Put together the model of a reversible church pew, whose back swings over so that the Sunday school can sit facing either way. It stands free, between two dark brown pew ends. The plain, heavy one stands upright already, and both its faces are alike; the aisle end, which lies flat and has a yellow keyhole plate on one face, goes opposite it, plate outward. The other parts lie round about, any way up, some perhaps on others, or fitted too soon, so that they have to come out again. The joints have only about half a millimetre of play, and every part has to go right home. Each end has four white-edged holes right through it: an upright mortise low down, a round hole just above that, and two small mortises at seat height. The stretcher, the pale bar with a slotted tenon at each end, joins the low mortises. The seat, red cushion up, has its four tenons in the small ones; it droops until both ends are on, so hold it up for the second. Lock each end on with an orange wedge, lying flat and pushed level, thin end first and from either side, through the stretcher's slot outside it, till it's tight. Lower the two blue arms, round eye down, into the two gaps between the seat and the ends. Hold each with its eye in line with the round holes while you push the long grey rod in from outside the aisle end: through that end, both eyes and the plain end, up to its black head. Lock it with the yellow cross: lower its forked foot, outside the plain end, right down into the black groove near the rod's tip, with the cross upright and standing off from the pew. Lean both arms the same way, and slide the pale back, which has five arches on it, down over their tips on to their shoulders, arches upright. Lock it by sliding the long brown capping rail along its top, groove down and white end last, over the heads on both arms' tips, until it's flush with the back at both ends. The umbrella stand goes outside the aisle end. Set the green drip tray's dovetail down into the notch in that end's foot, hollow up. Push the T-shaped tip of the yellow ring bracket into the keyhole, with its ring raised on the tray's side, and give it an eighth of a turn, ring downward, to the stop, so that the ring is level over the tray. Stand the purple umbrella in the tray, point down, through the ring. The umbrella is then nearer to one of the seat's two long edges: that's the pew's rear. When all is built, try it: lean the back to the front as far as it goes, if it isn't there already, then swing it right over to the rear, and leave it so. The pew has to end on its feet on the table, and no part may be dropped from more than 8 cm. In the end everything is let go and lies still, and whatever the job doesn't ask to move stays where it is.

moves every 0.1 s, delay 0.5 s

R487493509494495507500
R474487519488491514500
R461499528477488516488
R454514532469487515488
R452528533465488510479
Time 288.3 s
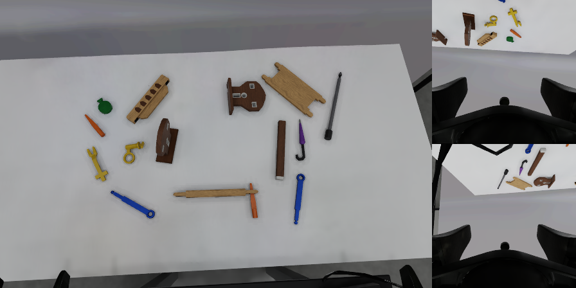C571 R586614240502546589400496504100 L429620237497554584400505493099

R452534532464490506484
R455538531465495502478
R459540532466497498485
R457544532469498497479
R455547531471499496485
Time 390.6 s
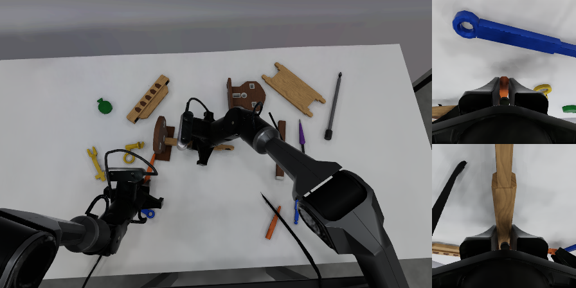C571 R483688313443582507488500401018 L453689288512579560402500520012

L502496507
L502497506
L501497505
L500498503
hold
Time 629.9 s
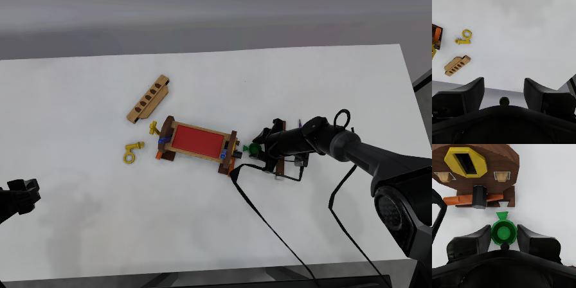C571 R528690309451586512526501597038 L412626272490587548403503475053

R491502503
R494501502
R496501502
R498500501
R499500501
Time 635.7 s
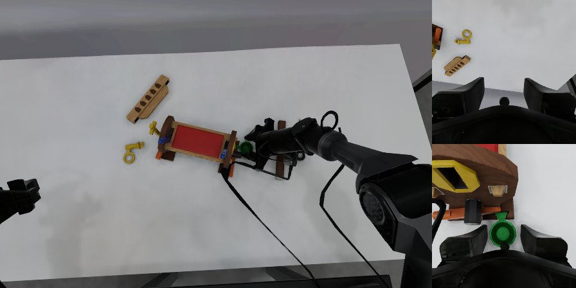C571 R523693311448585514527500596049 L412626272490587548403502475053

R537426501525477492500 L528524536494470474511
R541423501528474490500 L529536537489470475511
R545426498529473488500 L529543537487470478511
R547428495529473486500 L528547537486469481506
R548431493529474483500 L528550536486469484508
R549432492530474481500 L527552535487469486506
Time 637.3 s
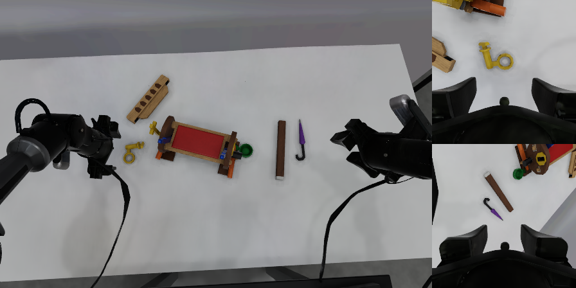C571 R569637294476588540428456554049 L437676302506599512497512401074

R516488476505487480500 L504496504
R508488490505493490500 L504496504
R503486500506498497500 L503497503
R500485503507499499500 L502498501
R500485504507500500500 L501498500
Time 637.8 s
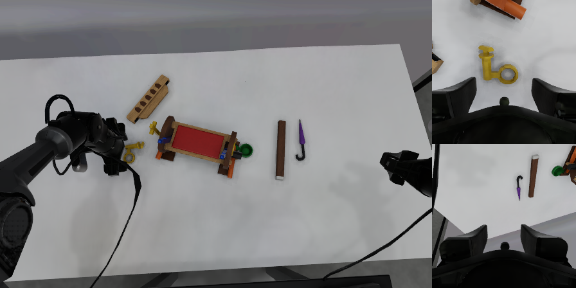C571 R587625281501585552402491516049 L439685304506600507513506401074

R500485504507500500500
R500488504506500500500
R500490504505500500500
R500493504503500501500
R500495503
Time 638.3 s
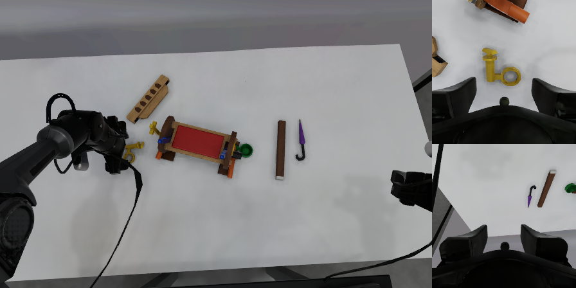C571 R589625277505585552401499510049 L440685305506599508513507401074

R500497502
hold
hold
hold
L501506501
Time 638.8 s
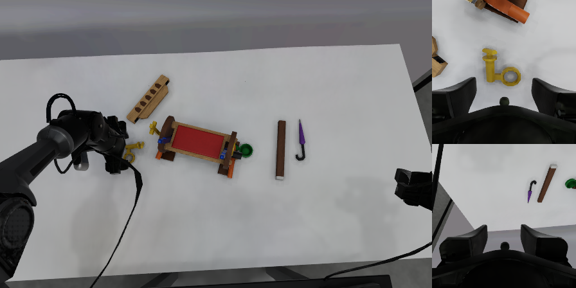C571 R589622278505583556400500509049 L440685305506599508513507401074

L501512502
L501515502
L501518501
L501517500
L501515500
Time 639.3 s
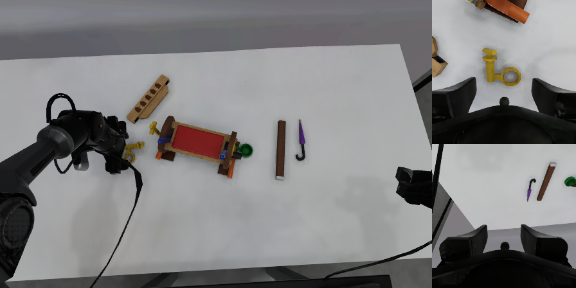C571 R589621278505583556400499510049 L440685305506599508513507401074

L500514501
L500514500
L500514500
L500511500
L500508499
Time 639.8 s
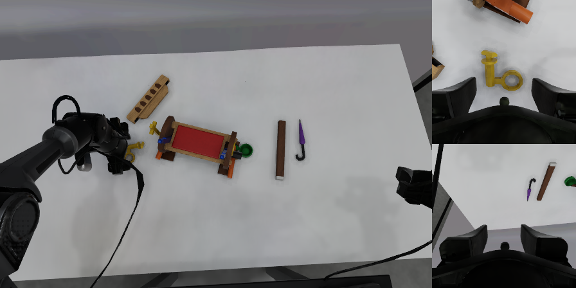C571 R589621278505583556400499510049 L440689305506599509513508401074

L500506499
L500506499
L500506499499500500467
L500506499499500500467
L500505499500500500481
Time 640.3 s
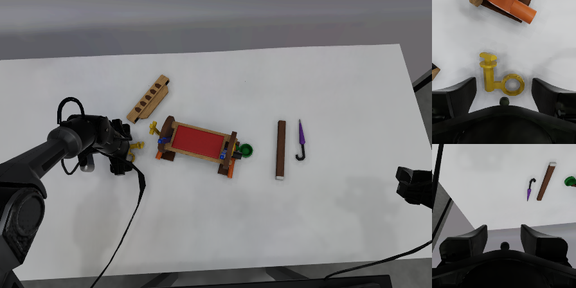C571 R589621278505583556400499510049 L440692306506599509513508401074

L500504499500500500489
L500503499500500500489
L500503499500500500489
L500503499
L500503499
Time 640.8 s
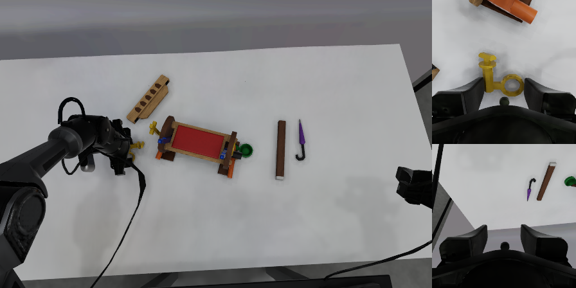C571 R589621278505583556400499510049 L441692306506599508513508401053

L500503499
L500503499
L499502499
L500502499
L500503498
L500502498
L500502498
L500502498
L500502498
L499502498
L499502498
L499489497499501500490
L499476496500502500490
L503458485502514501490
L507439476504525502490
L515433467505535503490
L521436461505540503490
L525446458504542504490
L527454458504542504490
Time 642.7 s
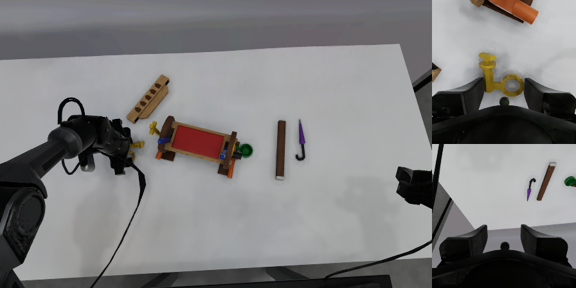C571 R589621278505583556400499510049 L441690305506599510510509401053

L529461460504542504490
L530465462504542504490
L531471464503542504490
L532474466503542504490
L533479468502542504490
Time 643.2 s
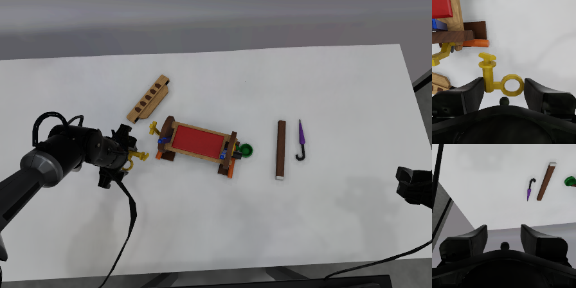C571 R589621278505583556400499510049 L448670294508599514464516408053

L533482469502542504490
L534486471502542504490
L534489472501542504490
L536493475500542504490
L537495478500542505490
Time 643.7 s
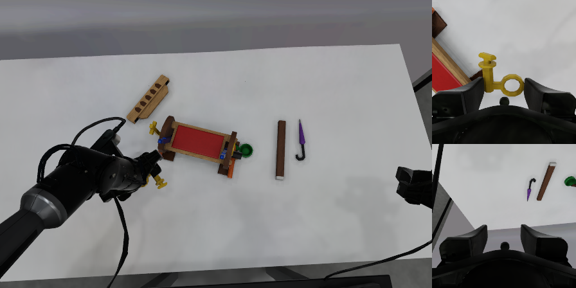C571 R589621278505583556400499510049 L463660281511599513415516450053

L540500482500542505490
L541504484499542505490
L542509486499542505490
L543512488498542505490
L545517490498542505490
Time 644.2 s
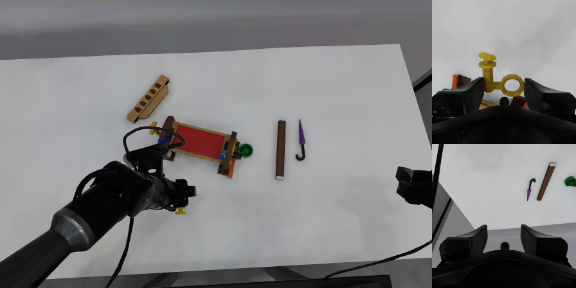C571 R589621278505583556400499510049 L478660272511599506401511506053

L546522492498542505490
L545530496497542504490
L544536499496541504490
L533535501496535504490
L523532502496528504490
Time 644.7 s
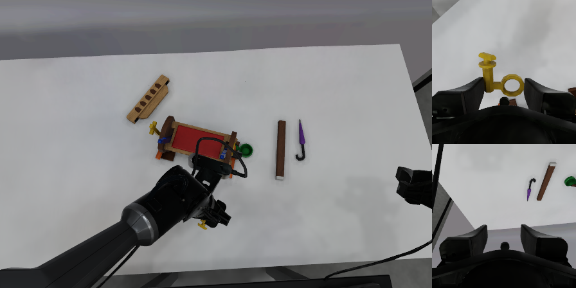C571 R589621278505583556400499510049 L497668268506600499421505561053

L511514501497517502490
L505499501498509501490
L502489501499503500490
L503486501
L502487500
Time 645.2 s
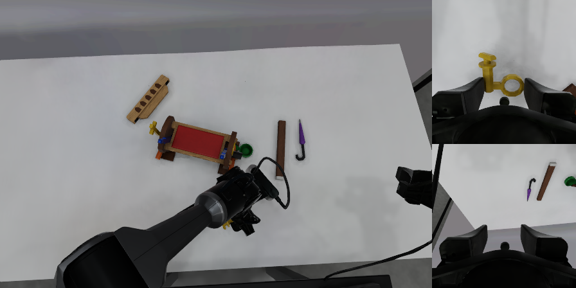C571 R589621278505583556400499510049 L513686269498600493458506591053

L501487500
L501489500
L502490501
L502492502
L502495502
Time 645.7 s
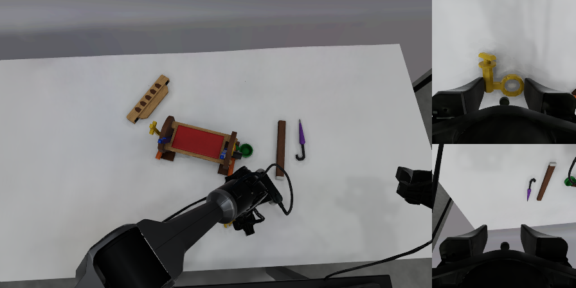C571 R589621278505583556400499510049 L514691269496600491467507594053

L501498501
hold
hold
hold
L500503501
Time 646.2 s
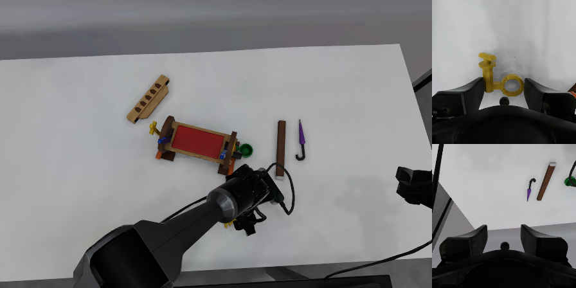C571 R589621278505583556400499510049 L515688269496599491468507594053

L501506501500501500490
L501509501
L501511502
L501514501
L500515501
L499512500
L500509501
L501508501
L500508501
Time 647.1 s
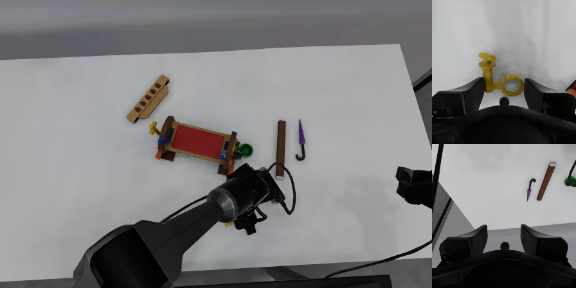C571 R589621278505583556400499510049 L515688269496599491469508595053

L500508501
L500508501
L500506501
L500504500
hold
hold
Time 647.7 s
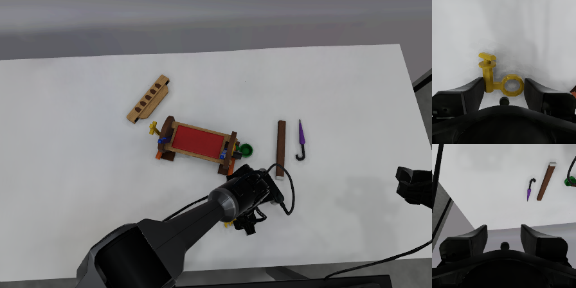C571 R589621278505583556400499510049 L515690269495599490469508595053

hold
hold
L499500500500501500518
L499500500500501500518
L499500500500501500512
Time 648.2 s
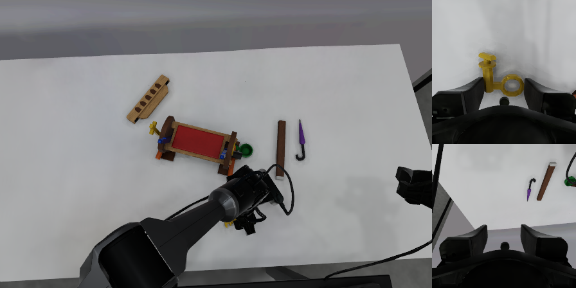C571 R589621278505583556400499510049 L515692269496599490469508595053

hold
hold
hold
hold
hold
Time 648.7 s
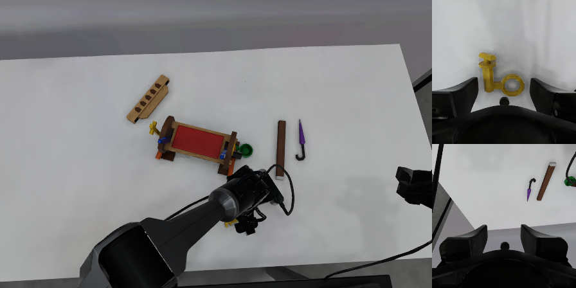C571 R589621278505583556400499510049 L515692269496599491469508595070

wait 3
R490493500504507510500 L500485501
R480485501509513521500 L501471502
R464497500504516531500 L493455501501498499500
R452511500498515535500 L486445500503497497500
R445530498487513535511 L474440504504494495495
R443542498480512534511 L463441507504492495495
R443549497475513531512 L459445517503491493472
R444553496471513528507 L458447524503492490474
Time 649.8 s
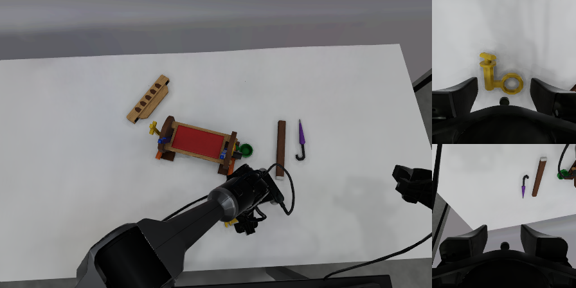C571 R584620278496581559404481520049 L515686269496600491470508595070

R445553495469514523509 L465455537502498483460
R447554495467514520506 L471462546501505477471
R448555495467514515506 L485476556503513472473
R449554495467515512500 L496485562507519469486
R450553496469516509500 L512498565512522469500
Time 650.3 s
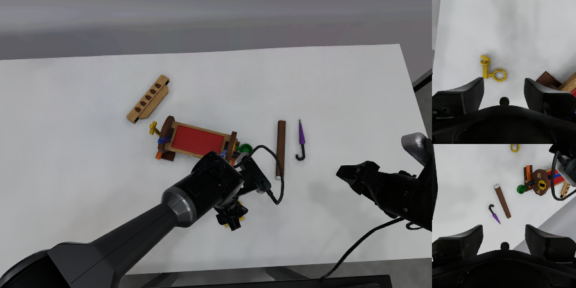C571 R562636277468587537425453547066 L502663275507600498460505592041

R451553496470516507500 L521511562515523471500
R452555494472516504500 L525520546514520477500
R452556493473516502500 L526523533512517482500
R459550492476515500500 L519514517507511489500
R465543492480514499500 L512504509504506494500
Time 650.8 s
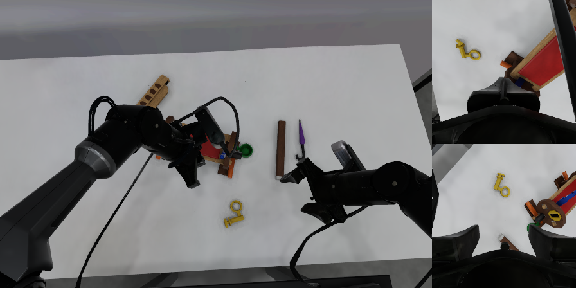C571 R543658273455589504444468576074 L493654295539592498474513596000

R479525494488509500500 L506497504502502497500
R490511496494505500500 L503495503
R496502498498503500500 L503496502
R498499499 L502496501
R498499498 L502497501
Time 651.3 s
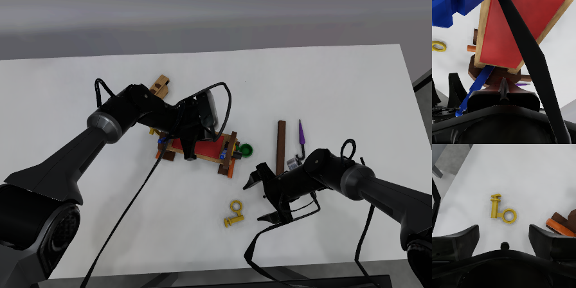C571 R523683270452585479464503593074 L501663310562578499500501600000

R499499498 L501498500
R499499498
R499499498
hold
hold
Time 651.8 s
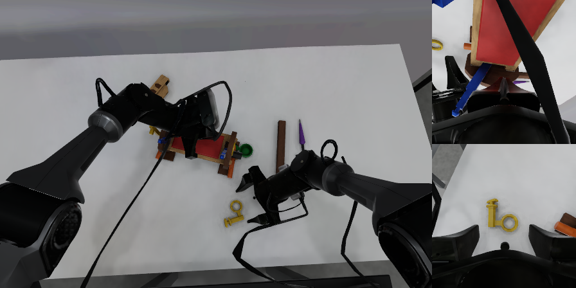C571 R521686269451584477468507595074 L502662311563578500499500600000

hold
hold
hold
R497505498
R494510497501499501500
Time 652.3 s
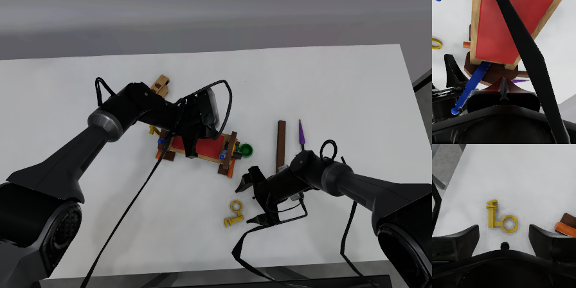C571 R520686269451584477469507595074 L502662311563578500500500600000

R493513496
R494515495
R497511496
R498510497
R498510497
R497511497
R497512497
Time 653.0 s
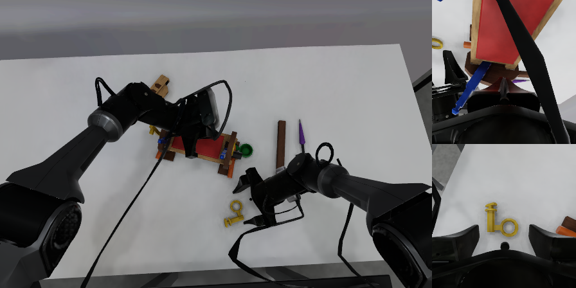C571 R518688269450584478469506595074 L502662311563577500500500600000

R496511497
R498508498
R499505500
R500504500
R500504500
